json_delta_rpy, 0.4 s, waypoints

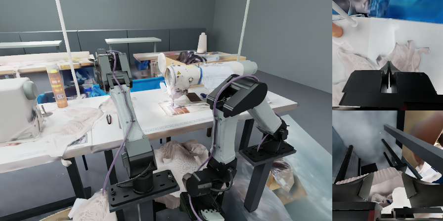R -2 71 -178, 1 32 -95, 7 95 32, 84. L 640 296 101, 74 6 -67, 9 -100 1, 0. Camera -394 322 480, 83 -31 -46, -35 -94 0

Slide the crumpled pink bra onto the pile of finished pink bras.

{"right": {"position": {"x": 0.1, "y": -0.5, "z": -0.4}, "rotation": {"roll": 0.0, "pitch": 0.2, "yaw": -0.1}, "grip": 0.98}, "left": {"position": {"x": 8.6, "y": -8.6, "z": -35.3}, "rotation": {"roll": 0.1, "pitch": 0.6, "yaw": 0.3}}}
